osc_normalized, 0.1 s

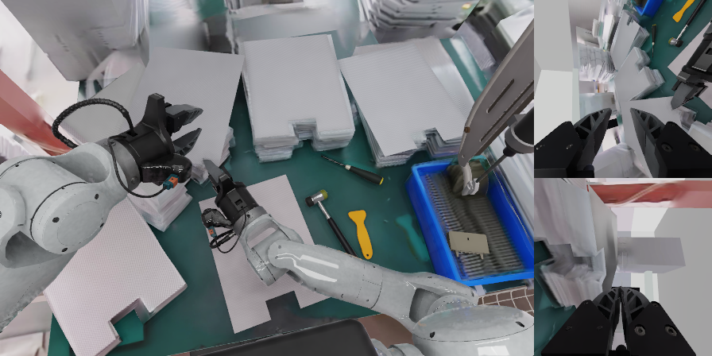R 437 57 170, 91 41 -2, 2 1 100, 2. L 422 53 342, 62 -61 -49, -40 29 -87, 30. Camera 97 0 790, 40 -9 -91, -21 -98 0

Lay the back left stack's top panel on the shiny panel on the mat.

[-0.035, -0.026, -0.008, -0.006, 0.003, 0.008, 1.00, 0.000, 0.000, 0.000, 0.000, 0.000, 0.000, 0.24]
